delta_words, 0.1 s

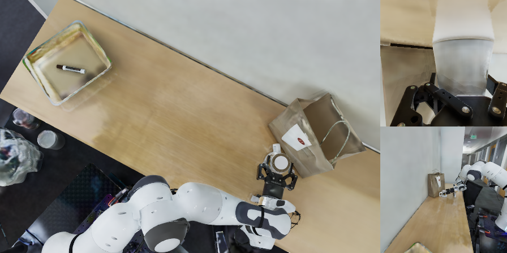R 344 1349 65, 30 27 91, -95 -1 32, 89. Camera 1408, -1 99 14, 100 1 0

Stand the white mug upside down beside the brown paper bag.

R up 3 away 1 tipaway 0
